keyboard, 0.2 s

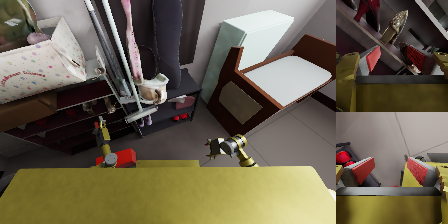R 295 884 237, -16 98 13, -2 13 -99, 71. L -511 731 411, -49 1 87, 65 -65 38, 60. Base. Camera 596, 0 83 55, 100 0 0

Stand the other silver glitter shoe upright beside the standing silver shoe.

L> d13 f3 s3 i4 l7 x1
